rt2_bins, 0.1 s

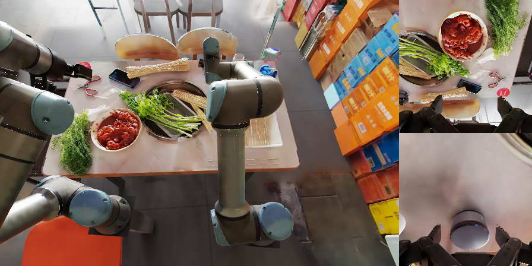R 818 -78 23, 42 -5 -91, 14 99 1, 88. L 376 377 412, 46 3 -89, -4 100 1, 88. Camera -82 -47 958, 46 1 -89, 6 -100 2

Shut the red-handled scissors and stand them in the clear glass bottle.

0 127 128 130 128 128 128 0 128 128 128 128 128 128 0
